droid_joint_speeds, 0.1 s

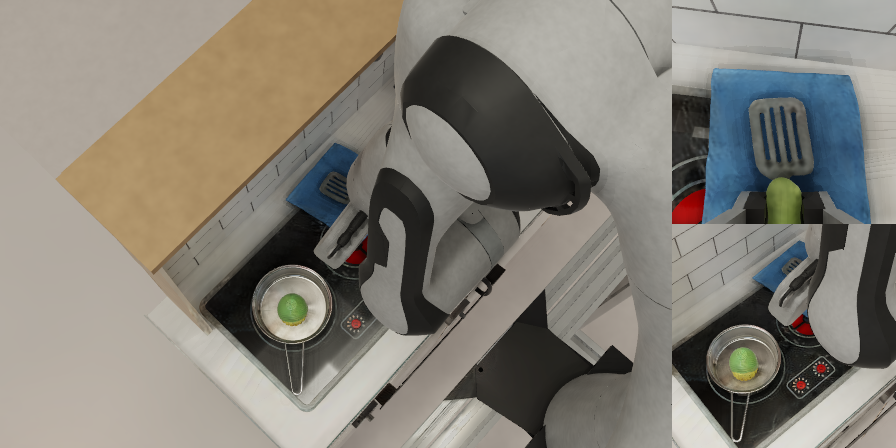R joints -5 35 -1 -155 -5 202 37, 391 -29 22, 21 0 -98, 12 -99 2, 18. Camera 181 251 1036, 21 -22 -95, -73 -68 0

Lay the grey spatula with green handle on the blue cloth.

[-0.01, 0.00, 0.01, 0.00, -0.01, 0.01, 0.00, 0.83]
